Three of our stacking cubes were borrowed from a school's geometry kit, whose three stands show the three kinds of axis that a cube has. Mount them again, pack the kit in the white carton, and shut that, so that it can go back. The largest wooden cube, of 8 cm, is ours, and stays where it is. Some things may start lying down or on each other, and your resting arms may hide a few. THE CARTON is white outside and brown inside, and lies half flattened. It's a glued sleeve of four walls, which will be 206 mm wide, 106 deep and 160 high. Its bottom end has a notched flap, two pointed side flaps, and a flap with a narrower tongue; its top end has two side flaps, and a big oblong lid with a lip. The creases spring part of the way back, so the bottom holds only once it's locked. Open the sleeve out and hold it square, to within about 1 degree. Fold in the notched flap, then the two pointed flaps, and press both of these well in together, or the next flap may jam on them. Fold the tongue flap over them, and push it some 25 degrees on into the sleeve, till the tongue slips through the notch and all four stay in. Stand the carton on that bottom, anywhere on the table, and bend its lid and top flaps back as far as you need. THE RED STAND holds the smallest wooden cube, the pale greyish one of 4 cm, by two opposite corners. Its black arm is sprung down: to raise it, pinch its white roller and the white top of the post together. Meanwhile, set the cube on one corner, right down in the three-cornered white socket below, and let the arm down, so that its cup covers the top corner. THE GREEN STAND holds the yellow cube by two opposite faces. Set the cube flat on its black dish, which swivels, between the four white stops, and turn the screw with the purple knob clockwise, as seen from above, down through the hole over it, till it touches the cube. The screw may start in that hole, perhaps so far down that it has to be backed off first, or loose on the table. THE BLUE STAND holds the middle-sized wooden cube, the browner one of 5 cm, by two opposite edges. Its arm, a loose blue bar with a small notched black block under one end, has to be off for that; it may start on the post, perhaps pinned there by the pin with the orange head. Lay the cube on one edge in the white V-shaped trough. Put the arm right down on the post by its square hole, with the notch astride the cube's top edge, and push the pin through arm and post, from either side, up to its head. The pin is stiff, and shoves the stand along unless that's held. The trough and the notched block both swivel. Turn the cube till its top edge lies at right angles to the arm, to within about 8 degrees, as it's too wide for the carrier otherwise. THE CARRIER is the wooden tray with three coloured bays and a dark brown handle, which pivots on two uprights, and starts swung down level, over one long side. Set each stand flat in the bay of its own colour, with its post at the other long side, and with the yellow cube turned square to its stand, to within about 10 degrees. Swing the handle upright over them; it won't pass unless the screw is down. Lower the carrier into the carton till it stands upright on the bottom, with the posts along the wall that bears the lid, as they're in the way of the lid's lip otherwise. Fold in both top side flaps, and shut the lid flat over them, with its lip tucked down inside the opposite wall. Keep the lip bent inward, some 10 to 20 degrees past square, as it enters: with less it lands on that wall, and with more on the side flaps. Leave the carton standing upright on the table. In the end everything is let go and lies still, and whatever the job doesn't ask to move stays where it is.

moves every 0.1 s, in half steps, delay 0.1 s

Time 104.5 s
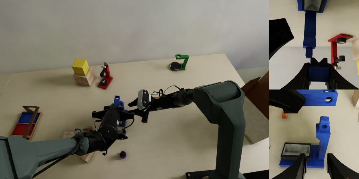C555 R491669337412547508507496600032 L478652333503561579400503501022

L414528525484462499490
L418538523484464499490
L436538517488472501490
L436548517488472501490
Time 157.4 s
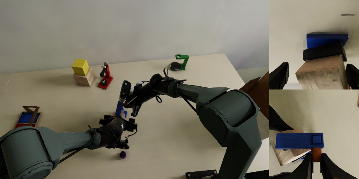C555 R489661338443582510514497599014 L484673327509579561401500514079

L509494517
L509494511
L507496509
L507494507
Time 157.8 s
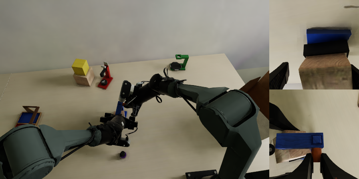C555 R489661338443582510514497599014 L484673329509579560401500515079

L501494508500504496487
L495494508500506496487
L498496506500506496493
L494496502500508496500
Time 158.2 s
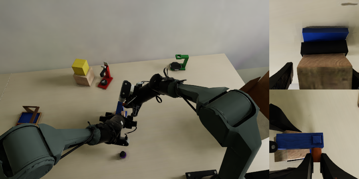C555 R489661338443582510514497599014 L484674330510579560401500516068

L490492501500508496500
L488492503500506496500
L494492503
L498492502
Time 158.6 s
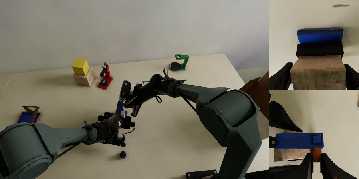C555 R489661338443582510514497599014 L482674330513579559402501520068

L498492502500500498475
L498492502500498498475
L498492502500500498488
L500492502500500498492
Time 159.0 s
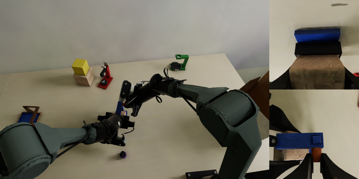C555 R489661338443582510514497599014 L482674330513579560402501520052

L500494502500500498492
L502494502500498498492
L502494502
L502496502
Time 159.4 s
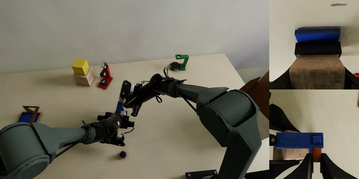C555 R489661338443582510514497599014 L482674330514579559402502520052

L502496502
L502496502
L502496502
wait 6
L500498502502508500490
L502498502502514500490
L502500500500512500490
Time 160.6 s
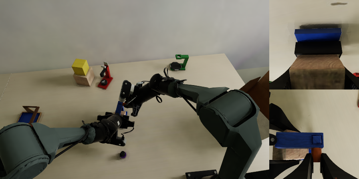C555 R489661338443582511514497599014 L482673330515579559403502522051

L500502500500508500490
hold
hold
hold
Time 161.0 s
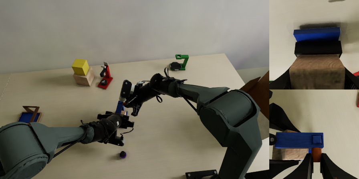C555 R489661338443582511515497599014 L483673330517579559403502525051

hold
hold
hold
hold
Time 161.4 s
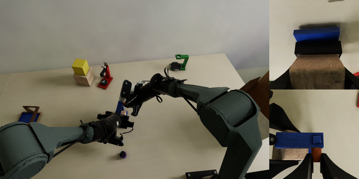C555 R489661338443582511515497599014 L483673330518579559403502526051

hold
L498502498498500500518
L498502498498498500518
L498502498498500502511
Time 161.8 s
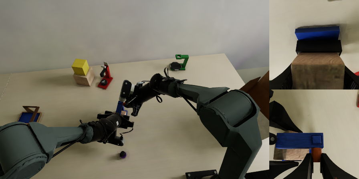C555 R489661338443582511515497599014 L482672330518578559403503526067

L500506496
L500508496
L502506498
L497492464
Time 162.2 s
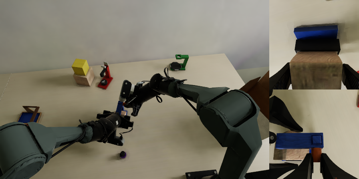C555 R489661338443582511515497599014 L482672330517579559403502526067

L492480429
L484472402
L483470394
R500500502500500500520 L484480428
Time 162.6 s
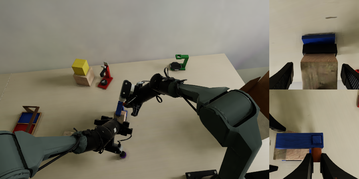C555 R489661338443582510515497599014 L481668320518579558404502527067

R500500502500500500520 L487492465
R500500500500500500514 L491498489
L492500495
L492502495
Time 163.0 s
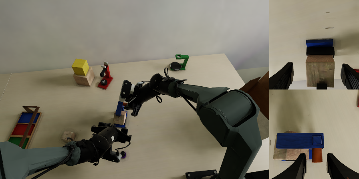C555 R489661338443582510515497599033 L480666314518579558404502526067

L492502495
L494502496
hold
hold
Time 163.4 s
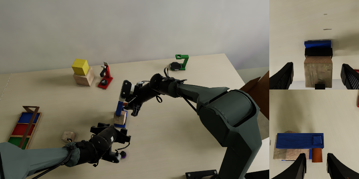C555 R489661338443582510515497599033 L479667313517579559403502526067

R520466502500502500500 L508468523502476478500
R540430501500504498500 L519438544503452458500
R565450543504524494500 L523412560503434440500
R583486589509544489500 L521402564503428434500
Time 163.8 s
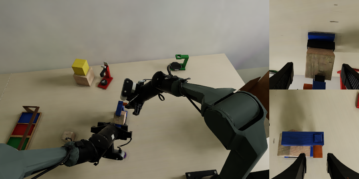C555 R493654339445582511516497599033 L482660317518575563402518507067

R597524620511558487500 L511410559499428434500
R603538635515564487500 L506420555495428433500
R609538635519566490500 L500438550491426435500
R611534634521564492500 L498450546489426437500
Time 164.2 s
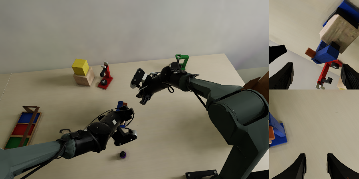C555 R509660358458585532546490588033 L484647325517570570420551469067

R614526628524562496500 L493466542485424439500
R614520622526560498500 L489480537483424440500
R615514614528556502500 L487496531478422444500
R613510610530554502500 L488506525476422444500
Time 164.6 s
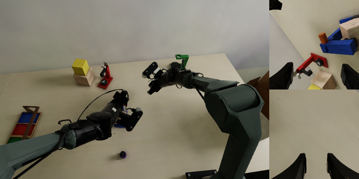C555 R527666376474581552572480567033 L482642330510571570460567437067

R612504601532550507500 L490510519476422446481
R611500595533548509500 L493512515476422446481
R607496589535542511500 L495512512478422448490
R606492583535540515500 L495514510476420448500
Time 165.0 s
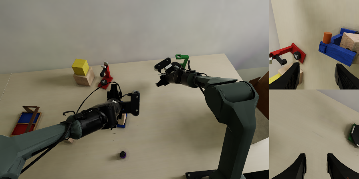C555 R545669391489572569587474542033 L481644332502578562512562422049

R600488576537536517500 L495516508476420448500
R595486570539532519500 L495516508476420450500
R589484561538528521500 L498518504474420450500
R584482555538524523500 L502520504474420452500
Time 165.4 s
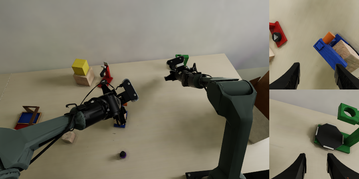C555 R561670401497558581595477520033 L480647331497586550560542432049

R578480549538520525500 L506520498472420454500
R573478544538518527500 L510518495472418456500
R567478536538514529500 L517514493471420458500
R564478529538510531500 L519512491469420457500
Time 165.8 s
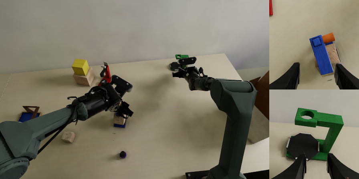C555 R572670407500545589599487506033 L481649329499593537589518458049

R541480519528504520500 L514508499480446470500
R521480512519502512500 L510504505489472485500
R507480509512500503500 L505502510498490494500
R497480508508498501500 L503500514
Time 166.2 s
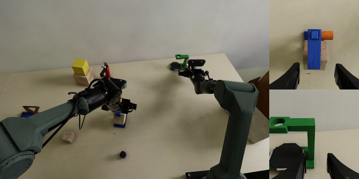C555 R579669409500535594600498500033 L483650327503597526599502484049

R498482506508498501500 L501500514
R498484506506498500500 L501500514
R500486504 L503500512
R502490504 L503498510
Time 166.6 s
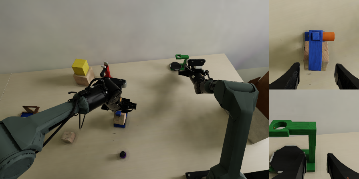C555 R579668410499533594600498501033 L483651328502597526599502485049

R502494502 L503498506
R502494500 L504498504
R502496500
hold
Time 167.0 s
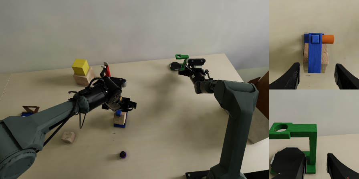C555 R579668410499532595600498502033 L483650329503596527599501485049

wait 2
R499506518 L498518504
R495512534502498500500 L498532506
R495520538 L494540505
R492532529494496500500 L492542501
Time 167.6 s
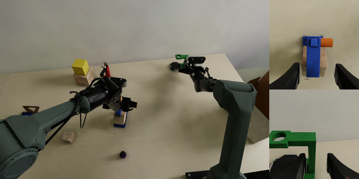C555 R579666415499528596600498502033 L484653330504596528599500485049

R490534519492496499500 L490534499
R491530517492498499500 L492528501
R493526515 L494524502
R493526513 L494522500
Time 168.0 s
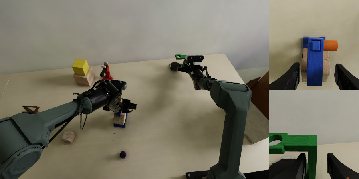C555 R579668419498530596600498503033 L483657331505596527599499486049

R491526513 L494524500
R491526513 L494524500
R491524513 L492522499
R491522507 L492516497
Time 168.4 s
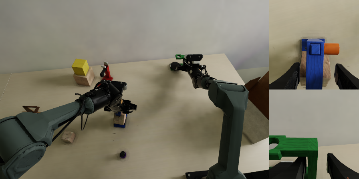C555 R579669422498530595600498503033 L484660331505596527599499486049

R494520502 L492512497
R492520497 L492508497
R492520497 L492508497
R492520497496498500467 L492508495500500504461
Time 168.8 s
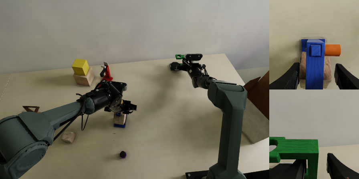C555 R579670422498530595600498503033 L484661331505596527599499486049

R492518497496498500467 L492506495500500504461
R494516498496498500482 L492506497500502504476
R496512498496500500489 L496504498500502502489
R496512498496500500489 L496504496498502502489
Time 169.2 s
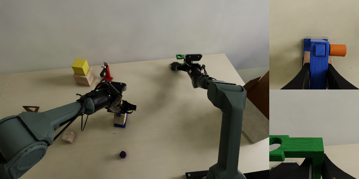C555 R578670422498530595600498503012 L483661331504596527599500486022

R496512498496500500489 L496504496498502502489
R498510496 L496502496
R498510496 L496502498
R498510496 L496502498
R498510496 L496502498
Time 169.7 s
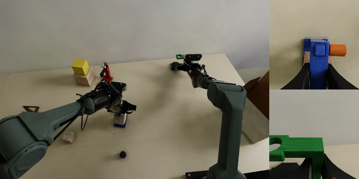C555 R578670423498530595600498503012 L483661331504596527599500485021

R498510498 L498502498
R498510498 L498502498
R498508498 L498502498
R498508498
R498508498
R498508498
R498508498
R498476496 L490474505500494500490
R498446496 L479446512500490500490
